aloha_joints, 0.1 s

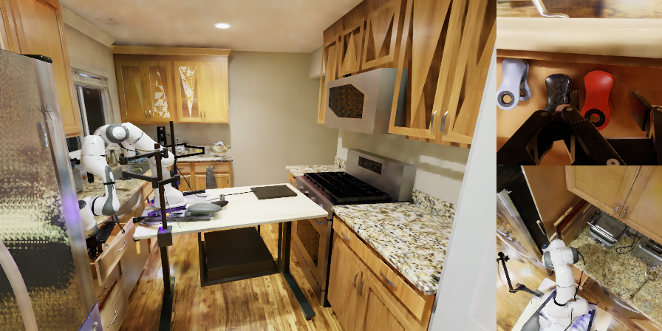R joints 34 43 11 -124 -39 150 87, 318 325 -106, -3 -26 -96, 14 95 -26, 50. Camera -204 1583 663, -24 -94 -24, -97 25 0
[0.590, 0.758, 0.192, -2.170, -0.673, 2.616, 1.520, 0.59]

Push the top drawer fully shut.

[0.518, 0.534, 0.303, -2.297, -0.577, 2.518, 1.434, 0.58]
